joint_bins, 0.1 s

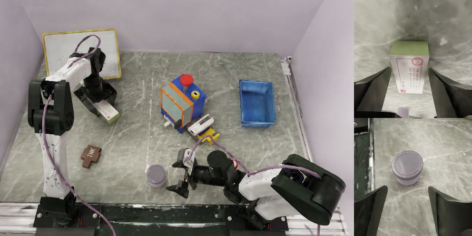R joints 52 78 5 53 -25 -8, 128 -28 58, 19 94 -30, 98 -20 -1, 77. L joints -7 129 101 -61 -6 -51, 415 252 28, 6 8 -99, 72 -70 -2, 70. Camera -175 -14 938, 52 -3 -86, 1 -100 4

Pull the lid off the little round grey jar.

128 128 128 128 128 128 217 127 126 133 120 128 127 198
